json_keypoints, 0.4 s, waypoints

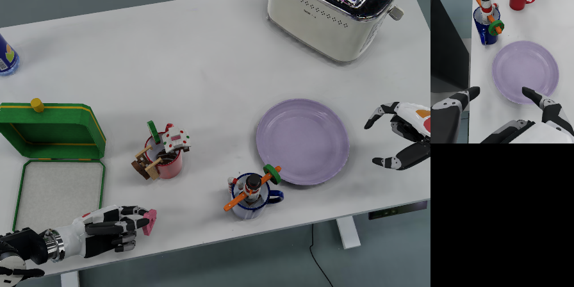R 403 -322 183, 7 67 -74, 100 -5 4, 56, tips -7 92 205, -9 171 212, -16 119 145, -37 124 145, -55 128 144. L 347 100 122, -16 -95 26, 43 -30 -85, 43, tips -16 113 185, -12 183 187, 1 134 131, 21 141 129, 39 150 128. Camera 148 9 948, 37 -7 -93, -18 -98 0
{"right": {"points": [395.1, -403.0, 271.1, 365.3, -320.4, 181.0, 440.8, -324.1, 184.4], "thumb": [-7.3, 92.4, 205.1], "index": [-8.9, 170.7, 211.6], "middle": [-16.1, 118.9, 144.7], "ring": [-36.5, 123.5, 144.8], "little": [-54.9, 128.1, 144.2]}, "left": {"points": [366.5, 214.5, 91.3, 360.1, 90.7, 95.3, 333.5, 109.7, 148.7], "thumb": [-16.2, 113.0, 185.4], "index": [-12.0, 182.9, 186.9], "middle": [1.2, 134.2, 131.1], "ring": [20.7, 141.0, 129.5], "little": [38.6, 149.8, 128.2]}}

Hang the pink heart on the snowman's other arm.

{"right": {"points": [395.0, -403.1, 271.0, 363.1, -320.4, 180.7, 442.9, -324.3, 184.3], "thumb": [-7.3, 92.6, 205.1], "index": [-8.9, 170.4, 211.5], "middle": [-16.1, 119.0, 144.5]}, "left": {"points": [317.8, 171.1, 72.3, 342.0, 57.0, 102.5, 338.8, 63.1, 121.2], "thumb": [-16.2, 112.9, 185.4]}}
